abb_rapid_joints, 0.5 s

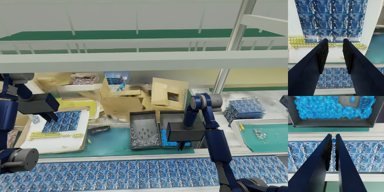R joints -61 104 84 -91 -10 117 6, 513 -179 78, 7 2 -100, 2 -100 -1, 6. L joints -137 -85 89 -80 -6 114 -3, 623 471 174, 24 -4 -97, 5 -100 6, 26. Torso joints 507. Base. Camera 115 0 687, 81 -1 -59, -1 -100 -1
T_ROB_R: MoveAbsJ [-60.6,103.9,84.1,-90.7,-10.2,117.1,5.7], vmax, fine, tool0;
T_ROB_R: g_MoveTo 5.8;
T_ROB_L: MoveAbsJ [-137.4,-85.3,88.9,-80.3,-6.4,114.3,-2.5], vmax, fine, tool0;
T_ROB_L: g_MoveTo 25.5;
Set_torso [507.0];
Set_base [0.0,0.0,0.0];

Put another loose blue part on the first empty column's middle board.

T_ROB_R: MoveAbsJ [-71.1,105.8,78.3,-96.2,-11.9,117.7,9.4], vmax, fine, tool0;
T_ROB_R: g_MoveTo 1.8;
T_ROB_L: g_MoveTo 26.3;
Set_base [-0.2,0.0,0.0];
